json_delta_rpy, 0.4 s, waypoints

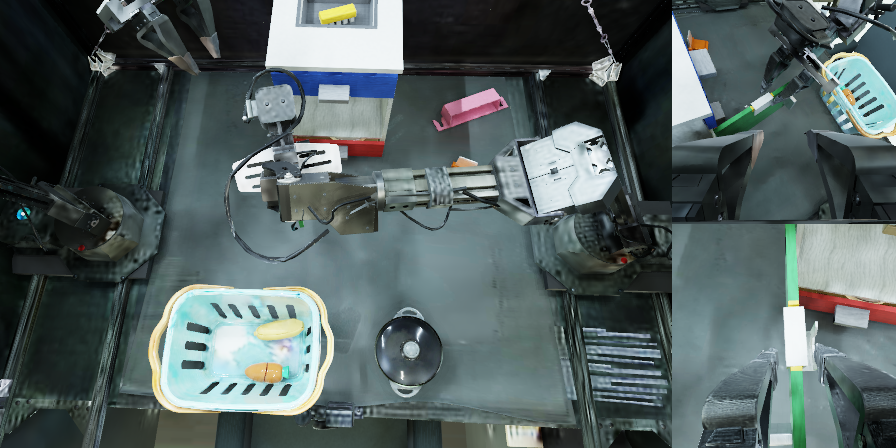R 84 98 198, 69 15 -71, 22 -98 0, 25. L 149 200 342, -49 -54 -68, -85 47 24, 34. Camera -244 3 777, 34 2 -94, 3 -100 -1

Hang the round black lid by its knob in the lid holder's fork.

{"right": {"position": {"x": -15.9, "y": -2.5, "z": 12.0}, "rotation": {"roll": 0.1, "pitch": 0.3, "yaw": 0.7}}, "left": {"position": {"x": 0.6, "y": -0.6, "z": -0.8}, "rotation": {"roll": -0.1, "pitch": -0.1, "yaw": -0.1}, "grip": 0.55}}
